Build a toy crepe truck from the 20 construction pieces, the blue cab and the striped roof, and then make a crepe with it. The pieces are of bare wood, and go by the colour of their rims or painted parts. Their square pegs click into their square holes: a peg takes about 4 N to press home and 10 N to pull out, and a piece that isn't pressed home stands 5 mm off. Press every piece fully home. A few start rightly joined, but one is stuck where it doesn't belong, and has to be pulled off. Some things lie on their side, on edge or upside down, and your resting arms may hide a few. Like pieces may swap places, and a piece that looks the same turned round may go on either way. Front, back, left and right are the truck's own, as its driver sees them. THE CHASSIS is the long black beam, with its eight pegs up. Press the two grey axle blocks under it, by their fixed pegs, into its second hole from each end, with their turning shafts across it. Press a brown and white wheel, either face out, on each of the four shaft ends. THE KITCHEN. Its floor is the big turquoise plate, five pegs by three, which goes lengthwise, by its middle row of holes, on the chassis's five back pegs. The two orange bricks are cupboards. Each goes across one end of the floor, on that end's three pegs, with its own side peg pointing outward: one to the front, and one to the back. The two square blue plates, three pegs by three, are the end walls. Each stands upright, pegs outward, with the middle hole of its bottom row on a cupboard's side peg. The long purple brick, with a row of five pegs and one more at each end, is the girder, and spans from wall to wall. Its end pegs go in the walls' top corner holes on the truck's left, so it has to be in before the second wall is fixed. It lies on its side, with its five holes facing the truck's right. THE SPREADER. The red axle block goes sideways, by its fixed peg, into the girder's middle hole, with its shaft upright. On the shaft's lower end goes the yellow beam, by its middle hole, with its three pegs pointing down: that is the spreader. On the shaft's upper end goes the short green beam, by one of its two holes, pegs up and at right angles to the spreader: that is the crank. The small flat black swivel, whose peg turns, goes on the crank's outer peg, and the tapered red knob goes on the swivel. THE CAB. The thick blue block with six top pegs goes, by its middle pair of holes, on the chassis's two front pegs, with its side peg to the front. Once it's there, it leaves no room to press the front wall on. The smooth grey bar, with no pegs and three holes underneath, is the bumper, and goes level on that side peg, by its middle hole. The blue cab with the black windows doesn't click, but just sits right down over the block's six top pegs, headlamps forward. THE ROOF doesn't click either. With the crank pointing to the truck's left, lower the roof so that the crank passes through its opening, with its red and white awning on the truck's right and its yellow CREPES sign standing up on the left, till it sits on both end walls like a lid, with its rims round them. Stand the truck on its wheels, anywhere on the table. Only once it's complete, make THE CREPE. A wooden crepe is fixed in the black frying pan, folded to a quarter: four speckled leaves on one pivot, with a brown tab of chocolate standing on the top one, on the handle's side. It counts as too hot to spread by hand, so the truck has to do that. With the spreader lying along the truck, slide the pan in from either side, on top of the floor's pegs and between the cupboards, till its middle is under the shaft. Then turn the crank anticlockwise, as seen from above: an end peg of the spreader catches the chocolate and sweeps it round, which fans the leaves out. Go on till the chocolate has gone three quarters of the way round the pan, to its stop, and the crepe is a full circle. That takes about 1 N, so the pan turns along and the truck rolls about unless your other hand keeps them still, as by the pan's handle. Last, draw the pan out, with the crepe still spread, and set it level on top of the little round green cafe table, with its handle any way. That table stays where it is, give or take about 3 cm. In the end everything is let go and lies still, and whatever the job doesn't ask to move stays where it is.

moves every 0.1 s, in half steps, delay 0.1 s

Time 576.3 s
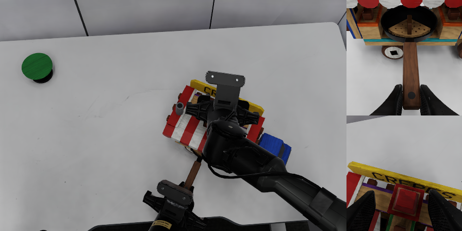C567 R526678336512573568598502481053 L506706295534558574591499459017

R510512503 L509500519
R510510501 L509498515
R510510501 L509498513
R508508500 L509498515
R504506500 L509498515
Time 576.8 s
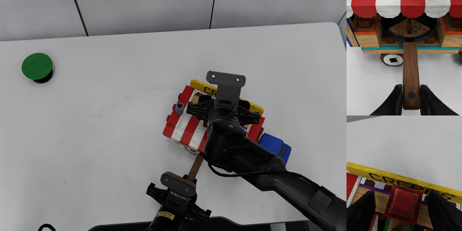C567 R527679337513573567598501480053 L508706299534558574591499458017

L507498508
L504498502
R500500500500500500460
R500500500500500500460
R500500500500500500462
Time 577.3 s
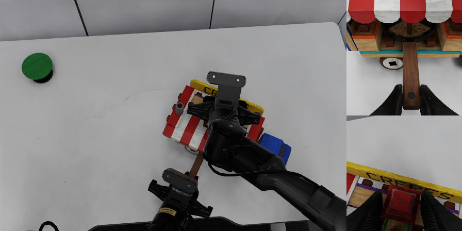C567 R527680337513573567598501480036 L509706300534558574591499458017

R500500500500500500465
R500500500500500500465
R500500500500500500465
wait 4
L500502500
L500504500
L500506500
L498506500
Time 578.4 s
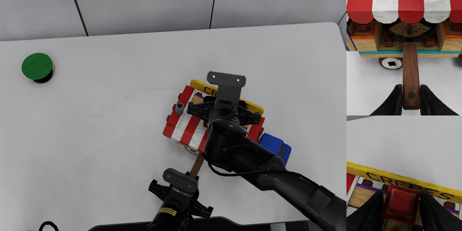C567 R527680337513573567598501480036 L509706300535558573590499457017

R492500502 L496506502
R484500501 L496506502
R478498503 L496506502
R476498503 L496506502
R474498498 L496506502
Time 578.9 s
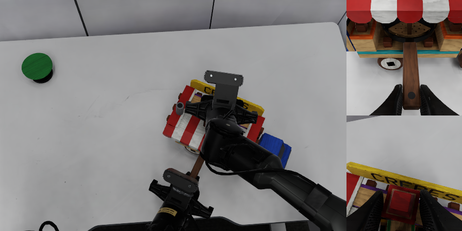C567 R524680337512573567598501480036 L509706300536558573590498457017

R474498496 L496506500
R474498492 L496506500
R475498490 L496504500
R473498486 L496504500
R473498482 L496504500
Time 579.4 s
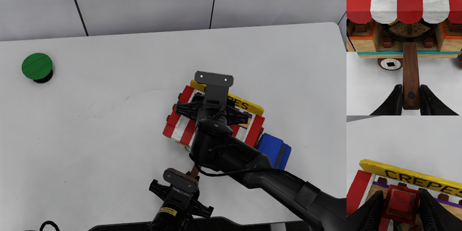C567 R520680336513573567598501480036 L509706300536558573590498457017

R475498476 L496504500
R478498475 L496504500
R482498471 L496502500
R486498467
R490498463
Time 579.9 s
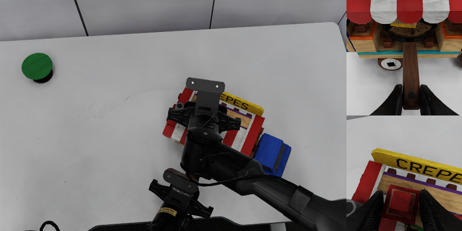C567 R517680333513573567598501480036 L509706300536558573590499457017

R496498460
R503498458
R511498459
R518500461
R524500461
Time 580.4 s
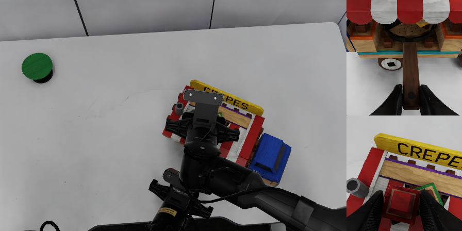C567 R516680327512573568598502481036 L509706300535558574590499457017

R532500468
R540500474
R543500481
R543500487
R544500495
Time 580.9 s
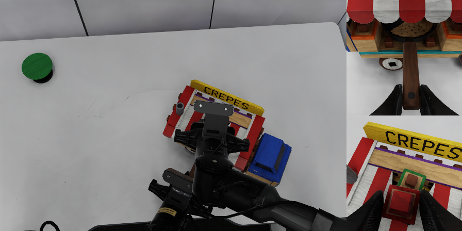C567 R522680322511573568598502482036 L509706300535558574591499458017

R546500503
R543500511
R543500517
R537500522 L502502498
R527500524 L502502498
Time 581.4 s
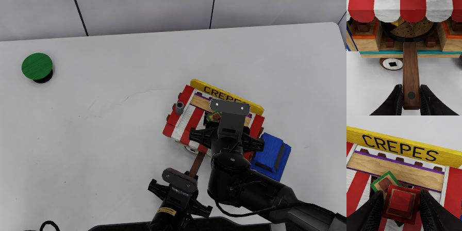C567 R530680324514573567598501479036 L509706300535558574591499458017

R517500523 L504502498
R512500525 L504502498
R507500524 L502502498
R504500526
R500500526
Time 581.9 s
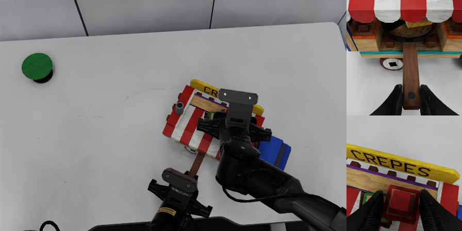C567 R532680329513572568598501480036 L509706300535558574591499458017

R496500526
R493500524
R491500523
R489500521
R487500519
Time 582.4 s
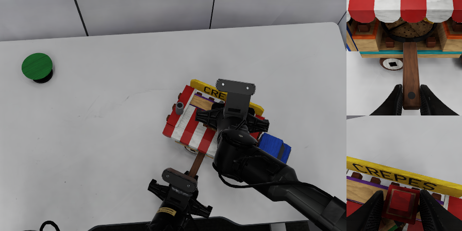C567 R531680334513572568598501479036 L509706300535558574591499458017

R483500515
R481498511
R481500509
R484500507
R486500503
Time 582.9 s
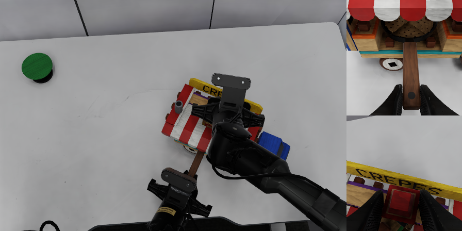C567 R529680336514573567598501478036 L508706301534557575591499459017

R488500501 L504500496
R488500501 L504500496
R488500501 L504500496
R488500501 L504500496
R494498498 L504500496
R502498494 L504500498
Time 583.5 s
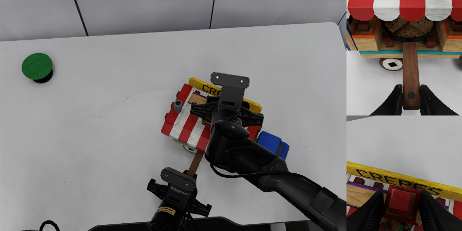C567 R529680336515573567598500478036 L508706301534557575591499460017

R508498493 L504500498
R506500492 L504500498
R504500492
R506498494
R506500494
